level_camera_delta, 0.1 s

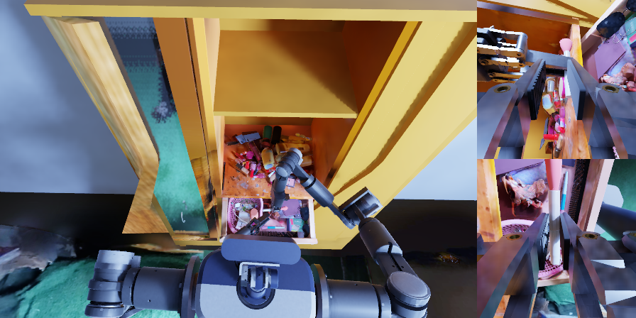R 167 1201 539, 1 100 1, 10 1 -99, 11. L 128 1185 489, 75 10 65, 2 98 -17, 23. Camera 1254, 0 83 56, 100 -1 0

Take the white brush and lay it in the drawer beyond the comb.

R512535496510507499493 L500500500500500500501
